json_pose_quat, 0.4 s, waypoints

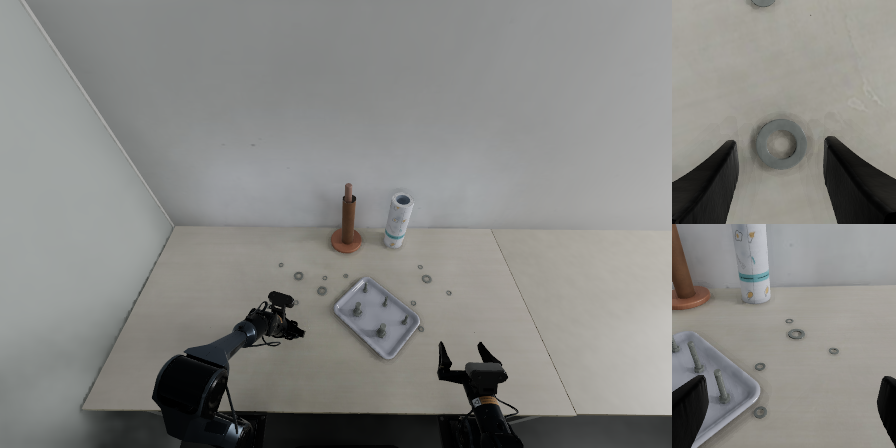R 180 -292 175, 97 -1 -24, -1 -100 -3, 100. L 285 210 43, 31 -9 -95, -29 -96 0, 50. Camera -61 43 952, 66 0 -75, 0 -100 0
{"right": {"position": [0.180, -0.292, 0.175], "rotation": [0.006, -0.787, 0.013, -0.617], "gripper": 0.100}, "left": {"position": [0.285, 0.210, 0.043], "rotation": [0.024, 0.976, -0.145, 0.160], "gripper": 0.050}}

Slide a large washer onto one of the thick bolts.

{"left": {"position": [0.286, 0.208, 0.013], "rotation": [0.026, 0.976, -0.146, 0.162]}}
